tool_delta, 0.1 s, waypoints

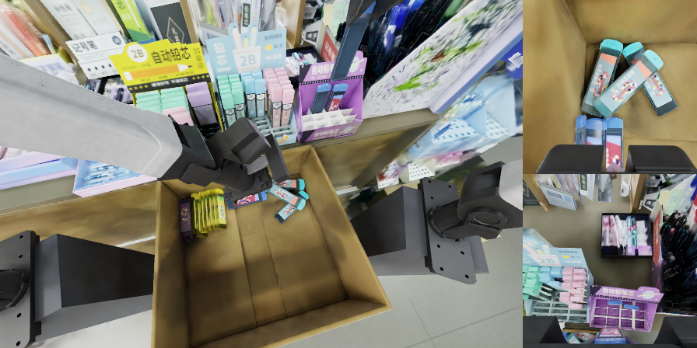R 139 125 316, -17 78 61, 96 -1 27, 27. L -38 457 192, 43 88 18, 27 7 -96, 0. Camera 519, 0 88 48, 100 0 0

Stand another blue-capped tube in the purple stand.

R504507519494499507489 L496502511501499501500
